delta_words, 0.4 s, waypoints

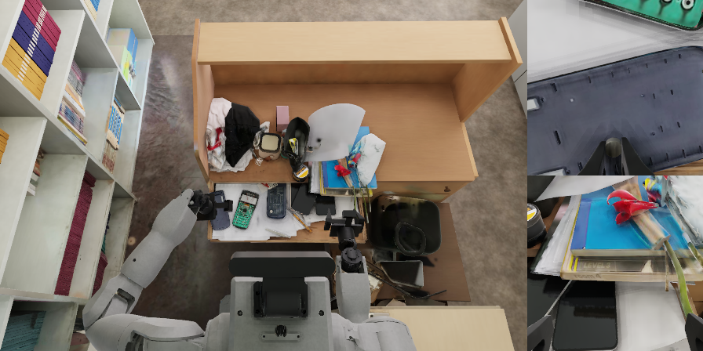R 280 1234 380, 2 40 92, 100 0 -2, 90. L -209 1332 410, 20 98 7, 0 7 -100, 10. Camera 1351, -1 92 39, 100 1 0

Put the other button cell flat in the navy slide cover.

R right 0 close 1 L right 7 up 18 near 1 tipaway 0 close 5
